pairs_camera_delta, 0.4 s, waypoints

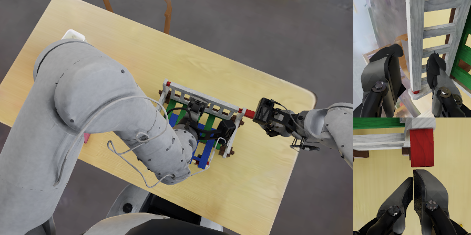R 264 12 797, -55 -4 83, 39 -90 21, 0. L 67 -42 772, 31 -59 75, -23 72 66, 25. Camera 920, 0 -24 -97

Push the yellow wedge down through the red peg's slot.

R: position x=+8 y=-2 z=-11 rotation rx=+0.1 ry=+0.2 rz=+0.3 | L: rotation rx=+0.0 ry=-0.1 rz=+0.0 grip=-1
